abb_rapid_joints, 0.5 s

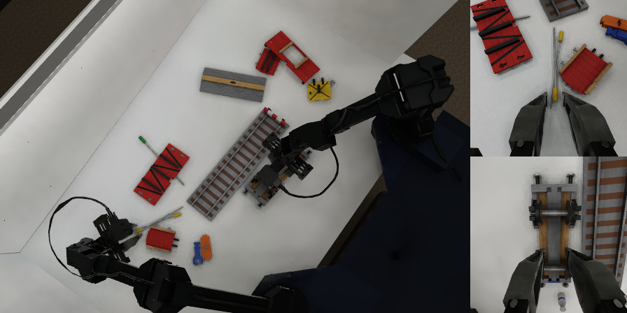R joints 48 16 36 10 31 -42, 212 -14 60, 2 17 -99, 99 -12 0, 32. L joints 23 55 -22 -25 86 145, 441 387 21, -24 -55 -80, -91 41 -1, 23. Camera 177 251 1280, 13 -17 -98, -80 -60 0
T_ROB_R: MoveAbsJ [48.0,16.0,35.8,10.1,31.0,-42.2], vmax, fine, tool0;
T_ROB_R: g_MoveTo 31.9;
T_ROB_L: MoveAbsJ [23.2,55.2,-22.1,-24.5,85.9,145.3], vmax, fine, tool0;
T_ROB_L: g_MoveTo 23.2;

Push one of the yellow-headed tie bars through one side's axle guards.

T_ROB_R: g_MoveTo 30.5;
T_ROB_L: MoveAbsJ [23.2,55.5,-22.1,-24.5,85.9,145.3], vmax, fine, tool0;
T_ROB_L: g_MoveTo 0.0;
